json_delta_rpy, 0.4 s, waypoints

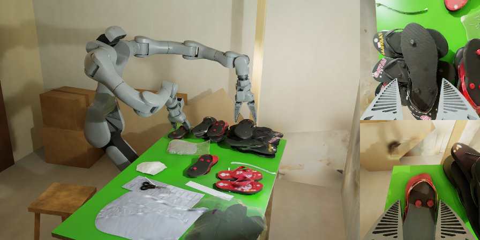R 264 305 35, 4 58 -81, 100 -8 0, 90. L 656 272 151, 13 0 -99, -99 3 -13, 103. Camera 965 -1667 859, -32 88 -34, 94 34 0

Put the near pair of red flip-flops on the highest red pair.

{"right": {"position": {"x": 2.8, "y": -2.1, "z": -2.1}, "rotation": {"roll": -0.1, "pitch": -0.2, "yaw": -0.3}, "grip": 0.74}, "left": {"position": {"x": -0.1, "y": 0.3, "z": -0.1}, "rotation": {"roll": 0.0, "pitch": -0.1, "yaw": 0.0}, "grip": 0.87}}
